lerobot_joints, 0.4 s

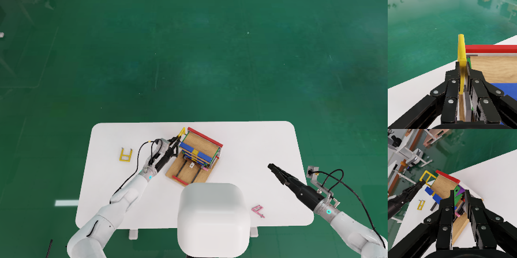R joints -98 8 83 65 21 -58 5, 484 -324 323, 74 59 -32, 28 -70 -65, 15. L joints 118 -58 -126 -66 -9 3 52, 666 90 194, 84 -46 -30, -48 -88 0, 8. Camera 75 8 1393, 47 1 -88, 4 -100 1
{"right_j1.pos": -97.7, "right_j2.pos": 7.8, "right_j3.pos": 82.7, "right_j4.pos": 64.5, "right_j5.pos": 21.4, "right_j6.pos": -58.4, "right_j7.pos": 5.4, "right_grip.pos": 14, "left_j1.pos": 117.9, "left_j2.pos": -57.9, "left_j3.pos": -125.5, "left_j4.pos": -66.3, "left_j5.pos": -8.6, "left_j6.pos": 2.6, "left_j7.pos": 52.0, "left_grip.pos": 8}

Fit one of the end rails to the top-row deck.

{"right_j1.pos": -97.7, "right_j2.pos": 7.8, "right_j3.pos": 82.7, "right_j4.pos": 64.5, "right_j5.pos": 21.4, "right_j6.pos": -58.4, "right_j7.pos": 5.4, "right_grip.pos": 14, "left_j1.pos": 119.6, "left_j2.pos": -59.0, "left_j3.pos": -127.5, "left_j4.pos": -68.8, "left_j5.pos": -7.8, "left_j6.pos": 0.3, "left_j7.pos": 53.0, "left_grip.pos": 0}
